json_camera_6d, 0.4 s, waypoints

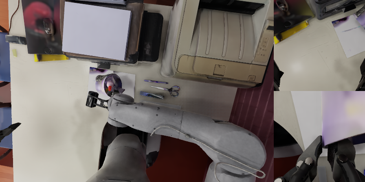R -131 30 642, -32 -14 94, 23 -97 -6, 7. L -477 78 425, 42 -80 43, 88 48 3, 121. Camera 747, -5 14 -99
{"right": {"position": [-0.131, 0.030, 0.642], "rotation": [-0.918, -0.195, -0.347, 0.231, -0.971, -0.065], "gripper": 0.007}, "left": {"position": [-0.477, 0.078, 0.425], "rotation": [0.231, -0.362, -0.903, 0.879, 0.476, 0.034], "gripper": 0.121}}

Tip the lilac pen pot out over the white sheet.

{"right": {"position": [-0.191, 0.020, 0.643], "rotation": [-0.637, -0.497, -0.589, 0.466, -0.857, 0.220], "gripper": 0.000}, "left": {"position": [-0.477, 0.078, 0.425], "rotation": [0.231, -0.362, -0.903, 0.879, 0.476, 0.034], "gripper": 0.121}}
